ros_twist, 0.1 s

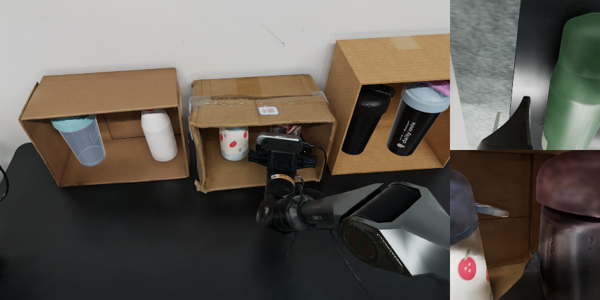R 576 -86 73, 98 -19 -6, -19 -98 0, 66. L 275 519 31, -19 -4 -98, 17 -98 1, 78. Camera 15 44 635, 68 1 -73, -2 -100 -3

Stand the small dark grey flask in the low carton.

right_twist: {linear: {x: 0.000, y: 0.000, z: 0.000}, angular: {x: 0.00, y: 0.00, z: 0.00}}
right_gripper: {position: 0.052}
left_twist: {linear: {x: -0.005, y: -0.001, z: 0.004}, angular: {x: 0.00, y: 0.00, z: 0.00}}
left_gripper: {position: 0.079}
